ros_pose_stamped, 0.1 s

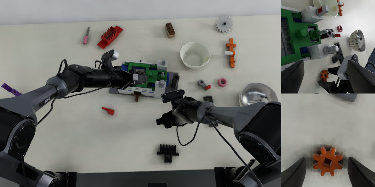R 222 -122 15, 17 3 -99, 21 -98 0, 58. L 324 16 162, 22 -80 -56, -31 -60 74, 60. Camera -17 -1 830, 40 1 -92, -2 -100 -2
right_pose: {position: {x: 0.2216, y: -0.1221, z: 0.0153}, orientation: {x: -0.991, y: -0.105, z: -0.086, w: 0.009}}
right_gripper: {position: 0.0578}
left_pose: {position: {x: 0.3245, y: 0.0156, z: 0.1622}, orientation: {x: 0.878, y: -0.089, z: 0.171, w: 0.438}}
left_gripper: {position: 0.0602}

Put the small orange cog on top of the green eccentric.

right_pose: {position: {x: 0.2215, y: -0.1223, z: 0.0150}, orientation: {x: -0.991, y: -0.104, z: -0.086, w: 0.009}}
right_gripper: {position: 0.0582}
left_pose: {position: {x: 0.3244, y: 0.0157, z: 0.1621}, orientation: {x: 0.878, y: -0.089, z: 0.171, w: 0.438}}
left_gripper: {position: 0.0599}
